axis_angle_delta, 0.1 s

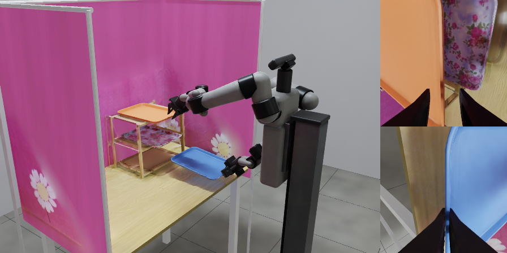R 327 -40 67, 72 2 -70, 70 1 72, 4. L 646 -3 325, 62 3 -78, -78 -1 -62, 33. Base. Camera -613 1459 965, 58 -74 -34, -79 -61 0

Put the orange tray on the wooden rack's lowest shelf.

right position: 0.0 0.0 0.0; rotation: 0.23 0.86 0.46 0.1; gripper: 0.0
left position: 0.8 0.0 -0.8; rotation: 0.15 -0.91 0.39 0.1; gripper: 3.4
base: 0.0 0.0 0.0
